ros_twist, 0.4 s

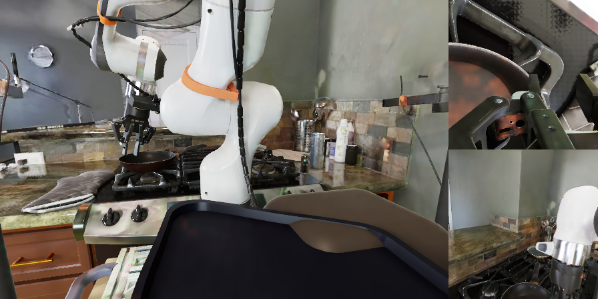R 284 253 142, -5 23 -97, -53 82 22, 34. Camera -488 90 295, 96 -18 -20, -18 -98 -2

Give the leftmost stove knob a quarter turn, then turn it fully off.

twist: {linear: {x: -0.119, y: 0.043, z: -0.054}, angular: {x: -0.08, y: -0.21, z: -0.44}}
gripper: {position: 0.050}
